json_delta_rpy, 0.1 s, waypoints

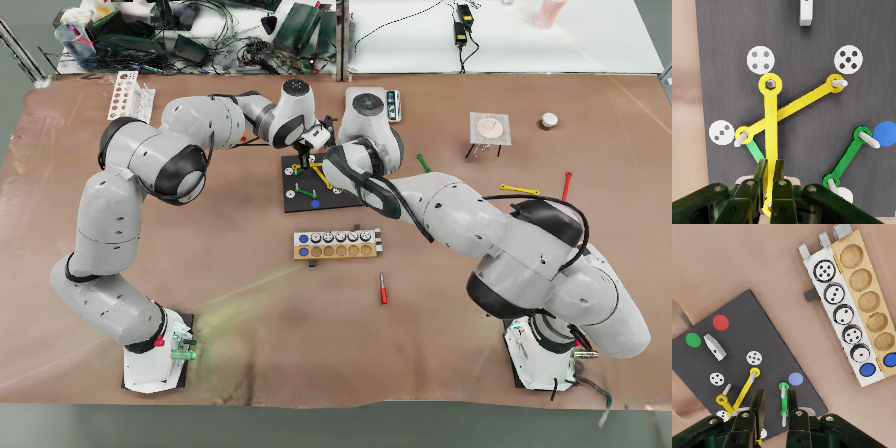R 405 15 193, 11 13 -99, -91 41 -4, 23. L 538 132 66, 0 1 -100, -99 -11 0, 9. Camera -300 28 1286, 45 0 -89, 0 -100 0

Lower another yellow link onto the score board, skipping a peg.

{"right": {"position": {"x": 0.4, "y": 0.2, "z": 0.4}, "rotation": {"roll": -0.1, "pitch": -0.3, "yaw": 0.2}}, "left": {"position": {"x": 1.2, "y": -0.8, "z": -5.8}, "rotation": {"roll": -0.3, "pitch": 0.2, "yaw": -0.1}, "grip": 0.00}}
